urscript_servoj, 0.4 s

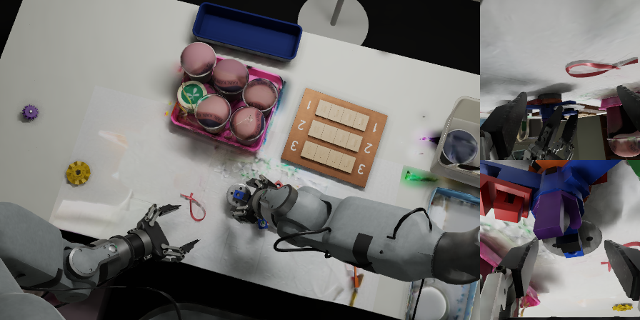R joints -9 71 -84 81 -116 26 -12, 348 97 39, 16 46 -87, -95 33 0, 63. L joints 15 -39 110 -88 124 35 28, 259 189 40, 54 -54 -64, 71 71 0, 79. Camera 142 42 1317, 22 6 -97, 26 -97 0
servoj([-0.1611, 1.2397, -1.4585, 1.4138, -2.0185, 0.4567, -0.2093]) # right
rq_move(96) # right
servoj([0.2643, -0.6863, 1.9126, -1.5391, 2.1712, 0.6042, 0.4864]) # left
rq_move(54) # left

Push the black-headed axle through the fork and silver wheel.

servoj([-0.1145, 1.1425, -1.4487, 1.5623, -2.0028, 0.4979, -0.2394]) # right
rq_move(104) # right
rq_move(51) # left
